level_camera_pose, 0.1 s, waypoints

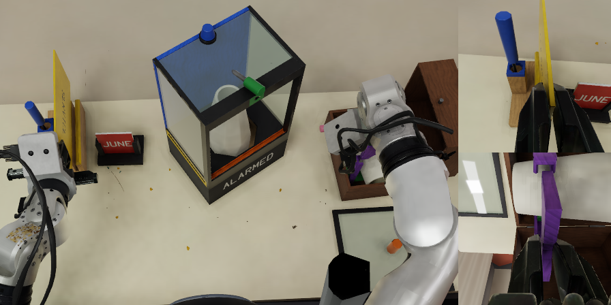R 265 745 380, 37 93 6, -14 -1 99, 8. L -252 742 374, -13 41 90, 99 0 15, 3. Camera 875, 1 90 44, 100 -1 0
R566686345537593506486499599008 L437685343487541590599500515003

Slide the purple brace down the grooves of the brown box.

R566687345537593506486499599000 L438689343487542590599501514000
